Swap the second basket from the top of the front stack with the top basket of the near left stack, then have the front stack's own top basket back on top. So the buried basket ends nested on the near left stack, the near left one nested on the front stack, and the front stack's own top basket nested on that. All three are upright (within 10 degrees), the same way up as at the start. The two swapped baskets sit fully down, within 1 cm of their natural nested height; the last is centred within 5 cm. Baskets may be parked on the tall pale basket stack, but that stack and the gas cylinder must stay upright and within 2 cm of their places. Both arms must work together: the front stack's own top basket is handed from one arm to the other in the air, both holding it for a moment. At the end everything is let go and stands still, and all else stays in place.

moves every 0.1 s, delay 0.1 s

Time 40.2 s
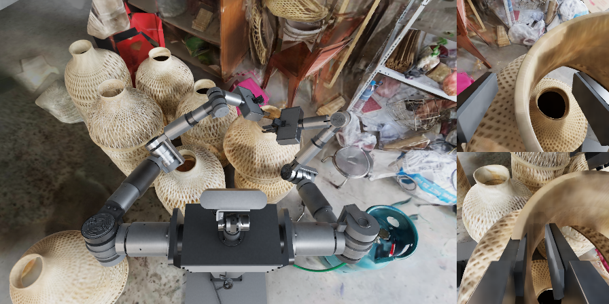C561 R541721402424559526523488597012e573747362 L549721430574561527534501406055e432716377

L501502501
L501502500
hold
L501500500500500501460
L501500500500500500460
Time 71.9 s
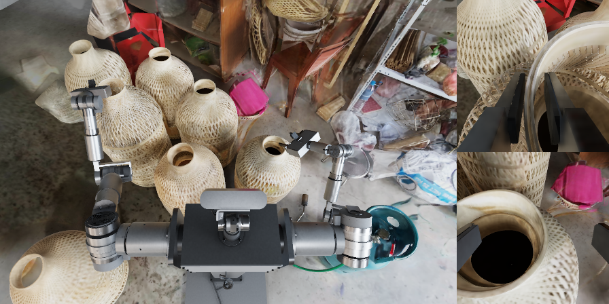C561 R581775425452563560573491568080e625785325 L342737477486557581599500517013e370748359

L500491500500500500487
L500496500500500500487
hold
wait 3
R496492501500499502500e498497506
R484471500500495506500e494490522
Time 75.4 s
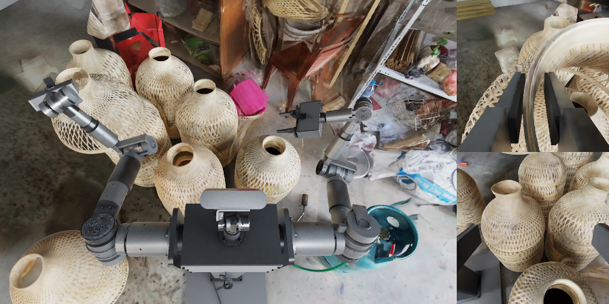C561 R556708401415549520523500597080e613746367 L330691434458547578586493551013e402724377

hold
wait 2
L507496506500502501490e501500500
L525488523501507503490e504499501
L551478544503514505490e508498501
L580473559503521506490e512497502
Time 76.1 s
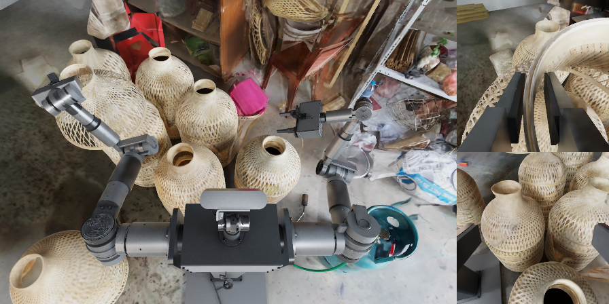C561 R556708401415549520523500597080e613746367 L338687441463544581590495544013e403723377

L609473565502527507490e515495502
L635479563501531507490e518495502
L657489552500534506490e520495502
L672504535497535505490e522495502
L601507515497520504490e513496501
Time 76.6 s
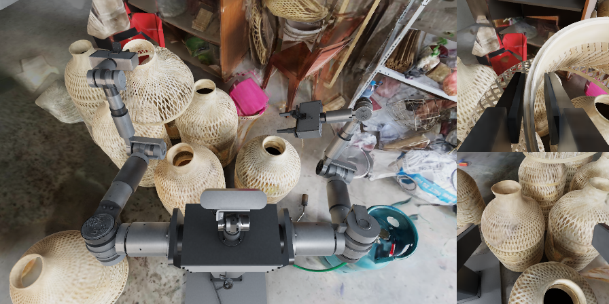C561 R556708401415549520523500597080e613746367 L407676472508539592599504490013e411721378

L599516503495519503490e514495501
L645530493491528503490e520494501
L657543477488529503490e524493500
L636549465487525503490e522494499
L610550460486521503490e520494499
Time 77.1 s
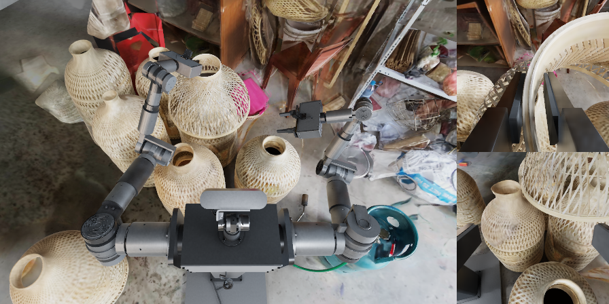C561 R556708401415549520523500597080e613746367 L484693466548555568581502442012e422718378

L584545461488516503490e517495499
L558534469491511503490e513497499
L533521481494506502490e508497499
L512507493e503499500
L502501499
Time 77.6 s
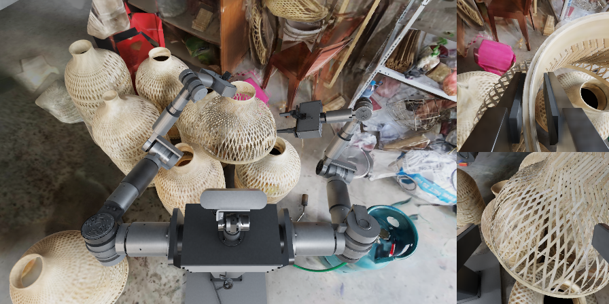C561 R556708401415549520523500597080e613746367 L512709453556566550569495428012e428716378

hold
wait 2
L509503497501503500490e500502500
L534510487504510499490e501504500
L560520474506518499490e502506499
L571531463505522499490e504506499
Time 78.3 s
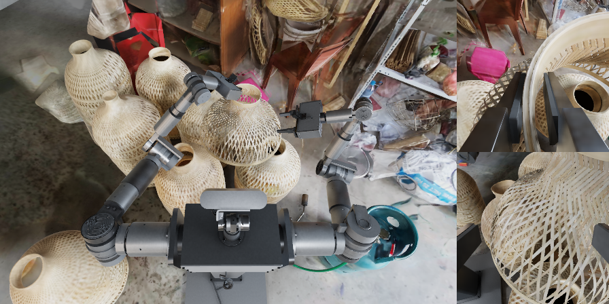C561 R556708401415549520523500597080e613746367 L526711447565562544557499418012e428717378

L569535458504521498490e504507499
L555532462503517497490e503507499
L532524474501511498490e502505499
L511511490500504500490e501502500
L501503498
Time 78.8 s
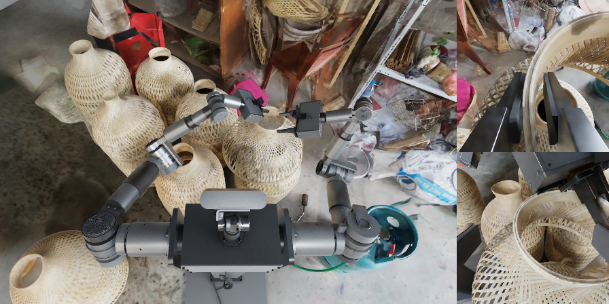C561 R556708401415549520523500597080e613746367 L551724431577557528533501406012e430720377

L500500500
hold
hold
R496504498500500500474
R492507497500500499474
R490509496499500498492
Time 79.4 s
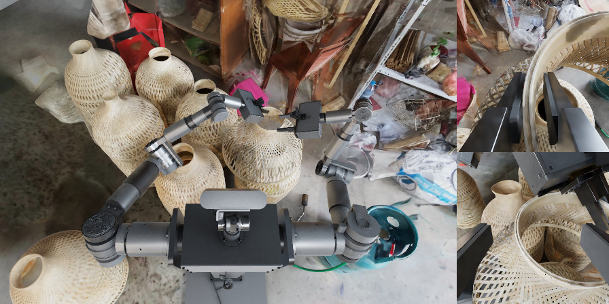C561 R555709400415549520523500597057e612747367 L551724431577557528534501406012e430720377

R490509496
R490509497500500499500e504506496
R490509498500500498500e506506497
R492511498
R491509498499500498500
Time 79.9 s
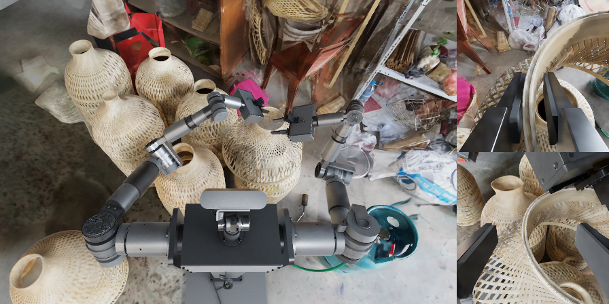C561 R549713399417552520523500597055e611750365 L551724431577557528534501406012e430720377

R490509499
R491508500500500499500
R495506499
R495505499500500499500
R494506500
